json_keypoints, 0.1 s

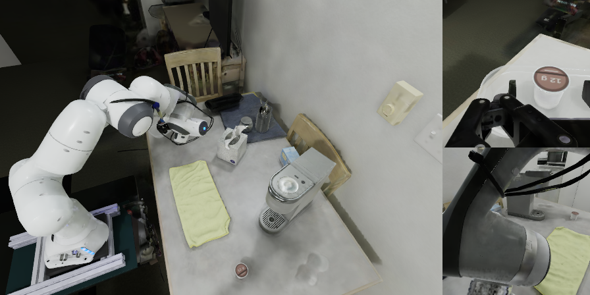R 393 524 63, -47 77 -43, 85 52 -1, 75. Camera 361 -472 954, 23 61 -76, 93 -36 0
{"arm": {"points": [449.3, 431.0, 114.0, 351.8, 498.8, 63.3, 433.3, 548.3, 62.4]}}

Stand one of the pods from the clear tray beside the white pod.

{"arm": {"points": [440.3, 457.8, 95.9, 344.1, 527.7, 45.5, 426.7, 575.8, 45.0]}}
